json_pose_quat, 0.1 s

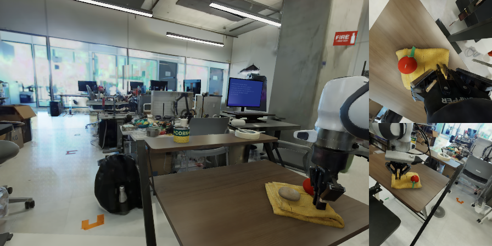R 522 -40 42, 0 0 -100, -79 62 0, 15. Camera 252 505 335, 90 -39 -18, -38 -92 6
{"arm": {"position": [0.522, -0.040, 0.042], "rotation": [0.001, 0.438, -0.899, -0.002], "gripper": 0.015}}

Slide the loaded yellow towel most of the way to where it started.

{"arm": {"position": [0.518, -0.002, 0.049], "rotation": [0.001, 0.439, -0.898, -0.003], "gripper": 0.000}}
